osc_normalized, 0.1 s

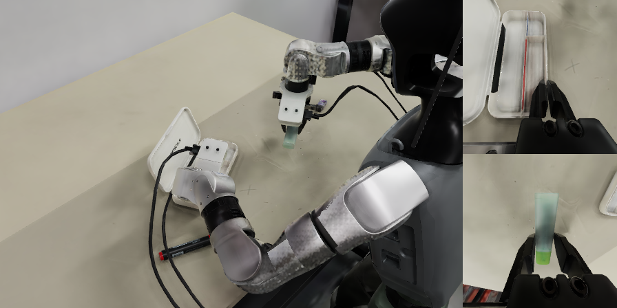R 308 -119 67, -1 0 -100, 87 48 0, 26. L 328 97 23, 29 -62 -73, -91 -42 0, 3. Camera -132 557 677, 51 -56 -65, -74 -68 0

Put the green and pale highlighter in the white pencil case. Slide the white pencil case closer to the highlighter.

[-0.072, -0.083, 0.000, 0.020, 0.024, -0.067, 1.00, -0.061, -0.069, 0.000, -0.002, -0.009, -0.017, 1.00]
